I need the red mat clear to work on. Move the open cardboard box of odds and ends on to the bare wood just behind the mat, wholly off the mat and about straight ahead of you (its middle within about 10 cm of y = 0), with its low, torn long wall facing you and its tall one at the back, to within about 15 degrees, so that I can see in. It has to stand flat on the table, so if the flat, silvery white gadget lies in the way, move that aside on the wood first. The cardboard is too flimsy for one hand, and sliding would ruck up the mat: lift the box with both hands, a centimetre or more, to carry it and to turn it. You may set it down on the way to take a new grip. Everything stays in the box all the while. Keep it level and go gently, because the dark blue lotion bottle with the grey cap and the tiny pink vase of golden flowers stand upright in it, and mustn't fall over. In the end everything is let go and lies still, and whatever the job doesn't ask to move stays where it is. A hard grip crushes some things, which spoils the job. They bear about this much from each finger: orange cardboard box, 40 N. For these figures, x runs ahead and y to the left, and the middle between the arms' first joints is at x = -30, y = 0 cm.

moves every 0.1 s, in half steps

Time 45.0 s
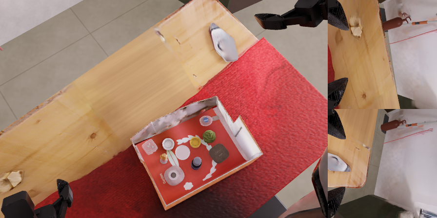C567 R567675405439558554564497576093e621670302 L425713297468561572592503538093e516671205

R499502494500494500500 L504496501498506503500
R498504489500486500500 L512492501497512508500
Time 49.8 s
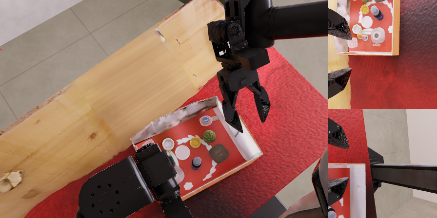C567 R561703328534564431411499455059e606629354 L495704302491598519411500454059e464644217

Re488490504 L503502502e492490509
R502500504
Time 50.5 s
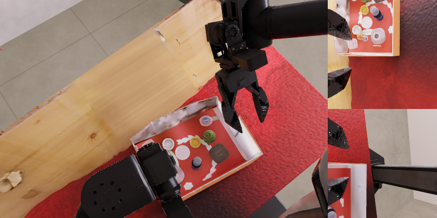C567 R561705329535565432411500454057e603629353 L495705302491598519411500455056e463643218

R496536492498502499487 L495536504499500502487
R500542493498500499487e467514484 L498544503500500500487
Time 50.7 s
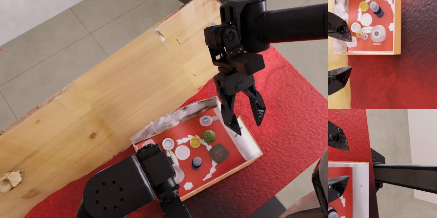C567 R560708328534564431411499455050e601631352 L494709303490598519411500455049e464644218

R502544494500500500487e464514485 L499546504498500499487e501502506
R509542501502500497487 L498544503498500499487e501502508
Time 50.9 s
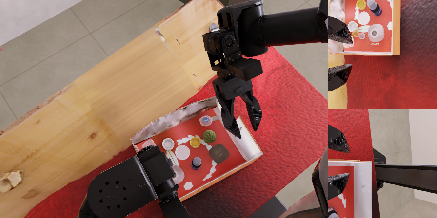C567 R560713328534565432411499455041e598633350 L494714304490598519411500455040e464644218

R506536499501500498487 L497536505500500500487
R506534495500500497487 L499532504498500499487
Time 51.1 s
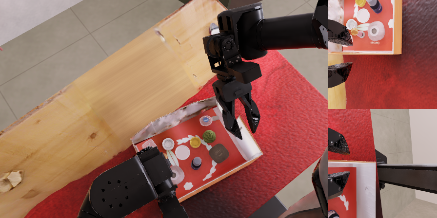C567 R560716328534565432411500455033e596635348 L493717304490598519411500455032e464645218

R502520497500500497487 L502520501498500499487
R500508497500500500487e488500496 L501506498497500500487
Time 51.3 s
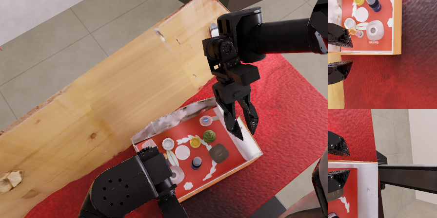C567 R560718327534564432411500455025e594636347 L493718304490598519411500454024e465645219

R500500497499500502487e493492503 L503502500498500499487
R505500503501500498488 L503502500500500500488
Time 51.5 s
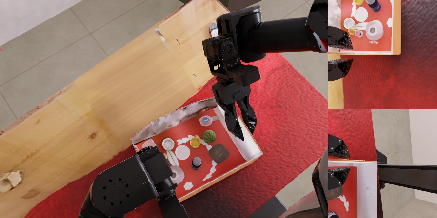C567 R560718327534564431411499455017e593636347 L493718304490598519411500454016e465645219

R503502502501500498490 L503502500500500500490
R502500501501500498492 L503500500500500500492
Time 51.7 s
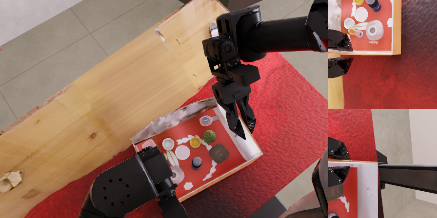C567 R561718327535565432411500455009e593636347 L493718304490598519411500454008e465645219

R500500500500500500493 L501500498500500500494
R500500500500500500495 L501500498500500500495
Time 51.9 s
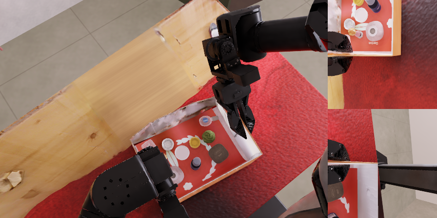C567 R561718327535565432411500455004e593636347 L494718304490598519411500455004e465645219

hold
hold
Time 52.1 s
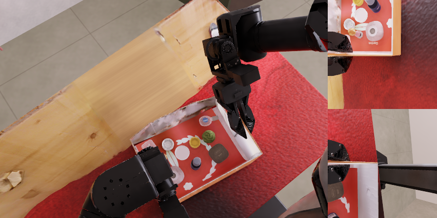C567 R561718327535565432411500455004e593636347 L494718304490598519411500455004e465645219

hold
R500494500500500500504 L500494500500500500504
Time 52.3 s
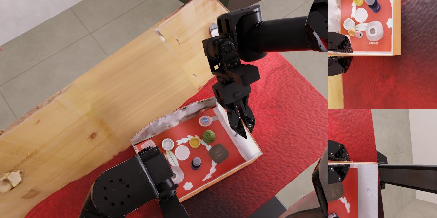C567 R561718327535565432411500455004e594635347 L494718304490598518411500455004e465645219

R498488499 L500488500
R498478499 L499480502
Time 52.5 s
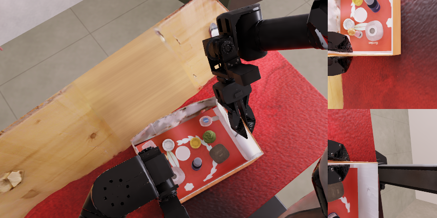C567 R561716327535564432411501455004e595634349 L494718304490598518411499455004e465645219

R499472502 L497472505
R499472502e500462522 L497468508
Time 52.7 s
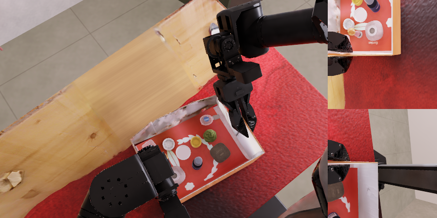C567 R561714327534564432410501455004e596631351 L494715303490598518411499455004e464645219

R497474500e495460518 L497470505
R500484503 L498480506
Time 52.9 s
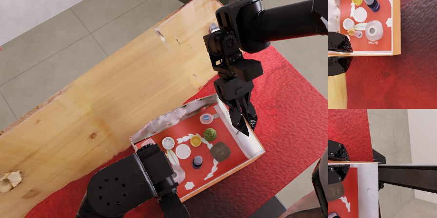C567 R561712327534565432411500455004e595627352 L494713304490598518411499455004e464644219

R500494500 L498490506
L498496506
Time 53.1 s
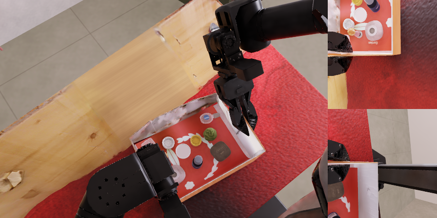C567 R561711327535565432411501455004e595627353 L494712304490598518411499455004e463644219

L497496505
L497496505
L497496505
L498496503
hold
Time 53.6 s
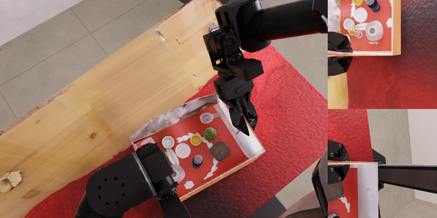C567 R561711327535565432411500455004e596627353 L494712304490598518411500455004e463644219

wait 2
R497500493500504500500 L494500505500504500500
R496500488500508500500 L489500509500508500500
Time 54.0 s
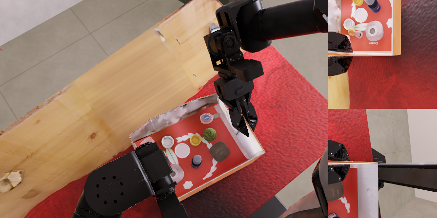C567 R560711326533565431410500457004e597626353 L493712305490598519410500457004e463643220

R490498476499516502500 L480500518500516500500
R488498465499524502500 L474502523500524500500
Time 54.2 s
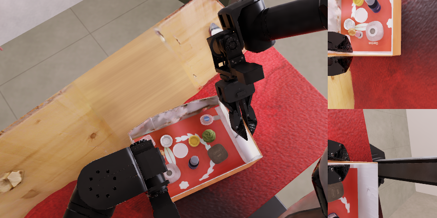C567 R559712323528565429407500464004e600624355 L490712307492598520407499463004e462642222

R482496456500530500500 L469500530498530499500
R477496452500532500500 L466500535498534499500
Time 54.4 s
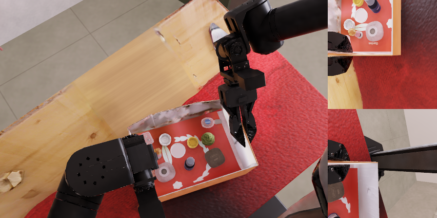C567 R557712318519565426403501476004e605621357 L487712310494598520403500475004e461639226

R474494453499532502500 L468500536500532500500
R476494454499530502500 L473502535500532500500
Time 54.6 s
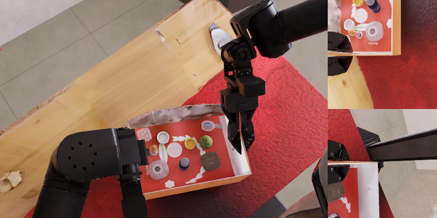C567 R554712314509565424401500488004e609618358 L483712314497598521401500487004e460637231

R476496457500528500500 L479502534500530500500
R474496460500526500500 L482500533498528499500
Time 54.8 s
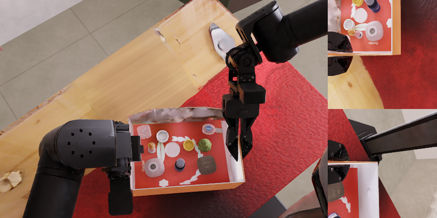C567 R551712309501565424400501499004e613617359 L481712317499598521400500498004e460636235

R472496463499524502500 L484500533498526499500
R472496466499524502500 L486498531500524500500e490460539
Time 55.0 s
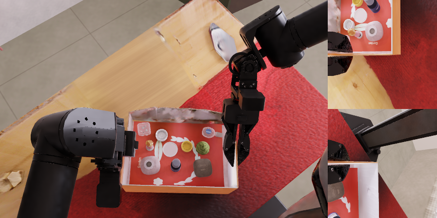C567 R548712306494565424400500508004e615616359 L479712320502598521400500507004e460633240

R472496466500524500500 L491498530500524500500e486452534
R469494464499524502500 L489498526499526502500
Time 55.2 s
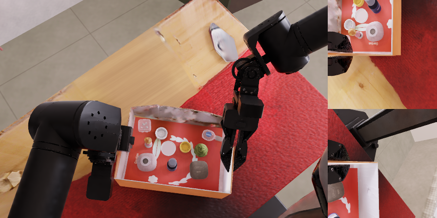C567 R545712302487565425402500518004e617615359 L477712324503598521401500516004e458628243

R468494466499524502500e524506497 L491502528499528502500
R465496466500526500500e525510496 L493502527497528500500
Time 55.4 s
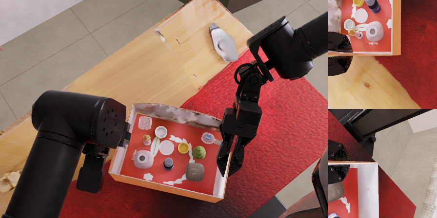C567 R541712299479565427404500527004e620615359 L476711327506598521404500526004e458625246

R460496463499528502500 L493502527499528502500e493446534
R457496463499528502500 L495504528499530502500e496444534
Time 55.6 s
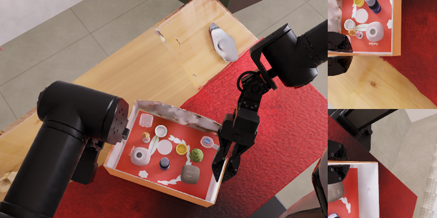C567 R537712296471565430407500538004e621616359 L475711330508598520407500536004e457620249

R451494461497530500500 L495504528497534500500
R447494463499532502500 L497506529497534500500
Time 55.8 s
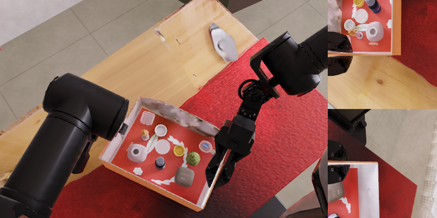C567 R532712292463565434413500549004e621617359 L475711334510598519412500548004e458615253

R445496464499532502500 L501506527499534502500
R442496464499532502500 L503506527498534503500
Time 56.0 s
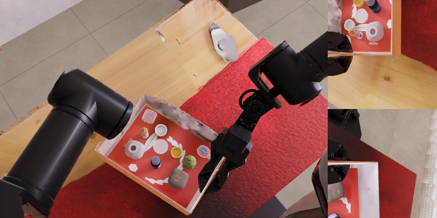C567 R526712289455565439420500560004e620619358 L475711338512598518419499558004e459613256

R440496468499532502500e489538488 L503506527496536502500
R437496471499534502500e486544485 L506506526497536500500
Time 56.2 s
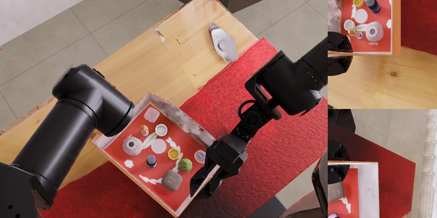C567 R520712286447565445428500569004e618623357 L475711342514598516428499569004e460611259

R433494473499534502500 L508508523497534500500
R434494476499532502500 L511508522497534500500
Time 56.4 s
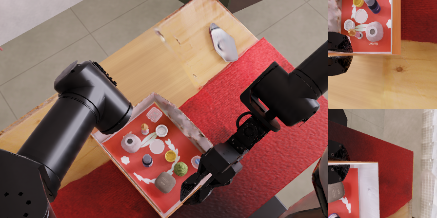C567 R513712284441565453438500578004e616627355 L476711344516598514437499578004e462610262

R430496481499534502500 L512508521499534502500
R431496484499534502500 L513508519499534502500
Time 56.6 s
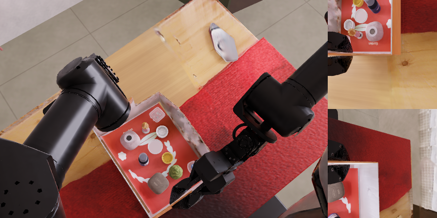C567 R507712282435565461448500586004e612631353 L478711347518598512448499585004e464609265

R430496488499534502500 L515506517497534500500
R427496493500534503500e464558460 L517506517497534500500
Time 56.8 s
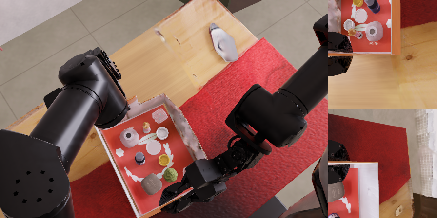C567 R500711281430565469459500591004e607636350 L479711349519598509459499591004e466609267

R427498496500534503500e466562454 L520506514499534502500
R428498499499536502500 L521506512499534502500
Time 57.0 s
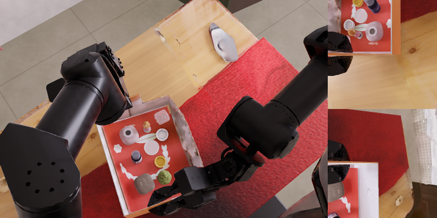C567 R495711281427565476468499595004e605641347 L481711351519598507469499595004e468610269

R428498501497536500500 L523506509498534499500
R431498505499536502500 L523508506498534499500
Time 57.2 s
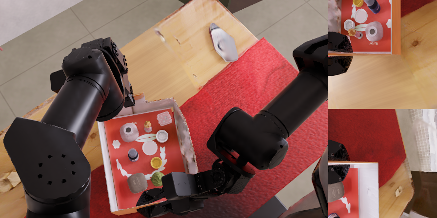C567 R486711281424564489485499599004e599646341 L484711352520598504485499599004e471610272

R433500509500536500500 L523510502497534500500
R433500512500534500500 L524508500499534502500
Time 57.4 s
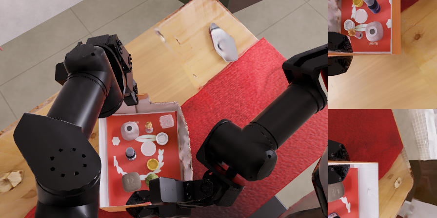C567 R479711282424565499497499600004e594650336 L487711353521598501498499600004e473611274

R457500509499520502500 L514508498500520500500
R464502509497518500500e483524461 L512510496498516499500
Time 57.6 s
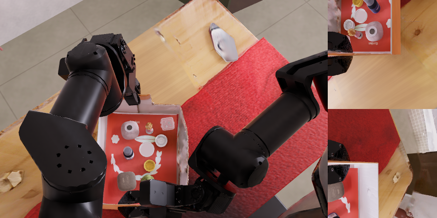C567 R475711283424564504504500600004e591652331 L488711353521598500505499600004e475612275

R459502513500522500500e479526454 L517510497498520499500
R468500512500518500500 L515508496499514502500
